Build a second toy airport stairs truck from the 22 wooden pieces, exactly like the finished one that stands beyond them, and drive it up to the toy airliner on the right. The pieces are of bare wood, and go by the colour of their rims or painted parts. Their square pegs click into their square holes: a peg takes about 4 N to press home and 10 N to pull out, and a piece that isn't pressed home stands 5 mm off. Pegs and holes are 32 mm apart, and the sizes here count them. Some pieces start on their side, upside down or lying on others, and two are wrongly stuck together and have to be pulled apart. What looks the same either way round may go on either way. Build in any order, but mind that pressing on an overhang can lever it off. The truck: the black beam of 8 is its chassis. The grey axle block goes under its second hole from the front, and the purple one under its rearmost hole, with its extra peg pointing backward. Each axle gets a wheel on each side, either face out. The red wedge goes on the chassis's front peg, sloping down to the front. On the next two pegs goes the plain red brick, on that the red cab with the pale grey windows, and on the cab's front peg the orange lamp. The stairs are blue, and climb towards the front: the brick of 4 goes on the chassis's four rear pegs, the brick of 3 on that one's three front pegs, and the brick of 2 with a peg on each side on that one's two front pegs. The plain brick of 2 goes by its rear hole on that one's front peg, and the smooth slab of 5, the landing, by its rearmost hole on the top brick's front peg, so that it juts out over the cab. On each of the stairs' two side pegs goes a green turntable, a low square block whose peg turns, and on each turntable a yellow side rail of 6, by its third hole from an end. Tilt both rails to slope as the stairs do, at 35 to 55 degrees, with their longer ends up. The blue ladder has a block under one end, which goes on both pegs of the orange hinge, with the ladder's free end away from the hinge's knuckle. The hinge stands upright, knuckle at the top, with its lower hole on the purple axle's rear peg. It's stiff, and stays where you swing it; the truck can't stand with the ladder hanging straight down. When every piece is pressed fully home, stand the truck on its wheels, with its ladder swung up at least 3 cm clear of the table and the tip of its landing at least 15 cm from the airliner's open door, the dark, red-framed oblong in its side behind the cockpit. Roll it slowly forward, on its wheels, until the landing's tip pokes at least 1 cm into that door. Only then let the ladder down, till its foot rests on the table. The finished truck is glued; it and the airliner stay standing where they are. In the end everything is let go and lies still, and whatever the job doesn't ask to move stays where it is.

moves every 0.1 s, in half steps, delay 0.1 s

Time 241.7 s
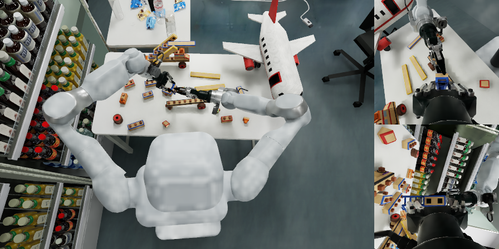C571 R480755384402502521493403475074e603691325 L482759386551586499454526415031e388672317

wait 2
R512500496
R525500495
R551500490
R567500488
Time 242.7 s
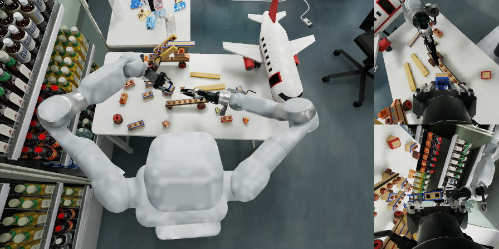C571 R490755382402502521493403475074e608689320 L477760387549587508448536422031e383672312

L435518501533518507490
L437518502533516507490
L438518503532516509490e451528447
L438520501531516511490e454532446
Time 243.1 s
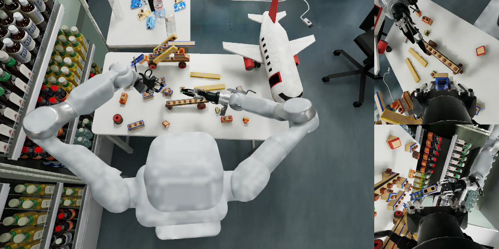C571 R490755382402502521493403475074e608689320 L461764389545586526436551443031e373675301

L442518501531516511490
L441518500531516511490
L436520499530516512490
L435522501531516515490
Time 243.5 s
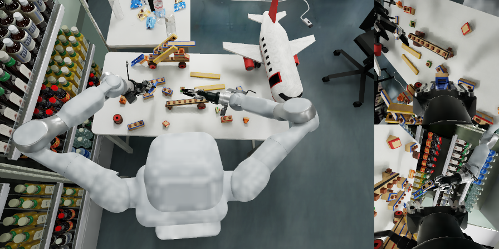C571 R490755382402502522493403475074e608689320 L448768391541581542425556464031e365680290

L437522502530516517490
L438522501529514518490
L436522499529512518490e477534447
L438522501529512518490e477536447
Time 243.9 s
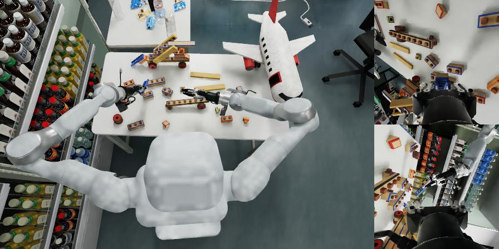C571 R490755382402502522493403475074e608689320 L436771393536576554416551483031e360683281

L437522502528512520490
L437520505528512520490
L437524502526510522490
L432528502525510523490
